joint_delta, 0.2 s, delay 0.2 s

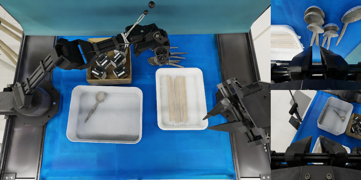R joints 22 -36 19 1 61 0, -119 -184 376, -27 67 -69, 93 37 0, 20. L joints 24 53 -46 -13 63 -152, 218 -142 65, -5 -39 -92, 100 -1 -5, 20. Camera -157 6 832, 26 1 -96, 0 -100 -1

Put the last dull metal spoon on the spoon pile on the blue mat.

R500500500500500500501 L504408546505548502501
